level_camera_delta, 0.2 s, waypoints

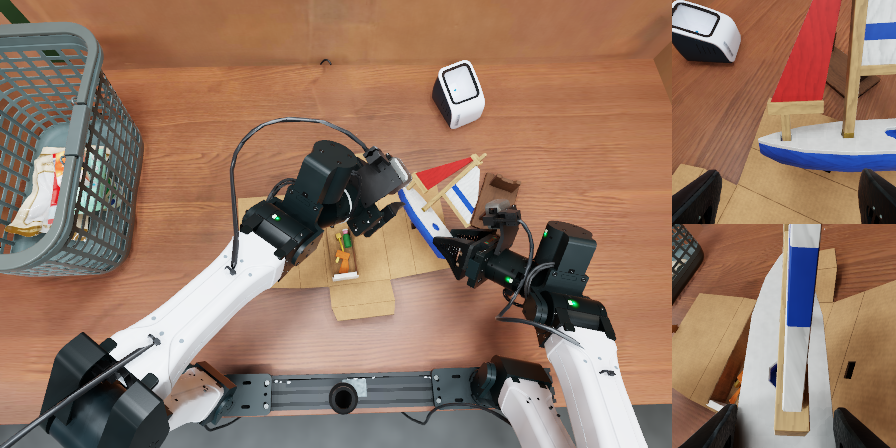R 195 648 194, -68 46 57, 72 52 45, 44. L 84 588 261, 71 55 45, 50 6 -86, 62. Camera 793, 0 95 33, 100 0 0

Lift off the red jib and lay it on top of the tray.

R500500500500500500456 L516503504497495494499
